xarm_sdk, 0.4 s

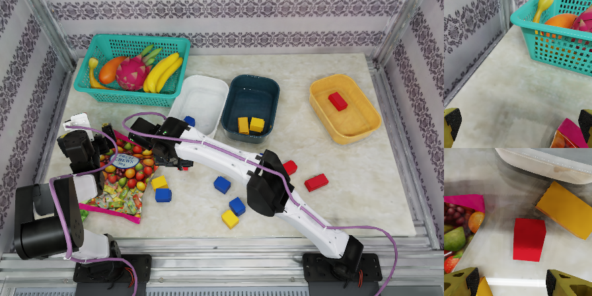R 297 145 80, 36 3 -93, 0 -100 -4, 50. L 370 409 112, 88 32 -36, 33 -94 -3, 93. Camera -167 2 953, 49 1 -87, 0 -100 -1
right.set_servo_cartesian([296.8, 145.4, 79.7, -177.9, -20.8, -0.6])
right.set_gripper_position(458)
left.set_servo_cartesian([369.9, 409.2, 112.5, -175.0, -68.8, 14.8])
left.set_gripper_position(850)

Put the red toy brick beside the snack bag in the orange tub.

right.set_servo_cartesian([289.6, 136.8, 69.0, -181.1, -23.5, -3.5])
right.set_gripper_position(470)
left.set_servo_cartesian([367.9, 409.3, 108.5, -173.7, -68.6, 13.2])
